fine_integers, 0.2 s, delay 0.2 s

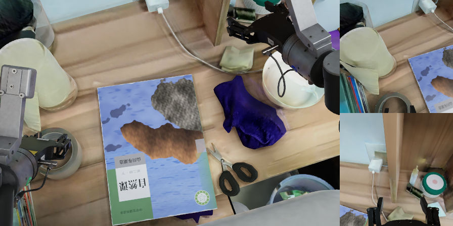R 471 -224 195, 82 11 -56, 13 -99 0, 70. L 380 192 122, 48 -21 -85, -42 -91 -1, 40. Camera 111 48 865, 32 -10 -94, -31 -95 0
47075,-22408,19541,-27154,-1839,-14387,7040,37997,19163,12160,28533,-6327,8180,4022

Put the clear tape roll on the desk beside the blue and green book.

47075,-22408,19541,-27154,-1839,-14387,7040,34659,18180,9391,28695,-8205,5765,4014
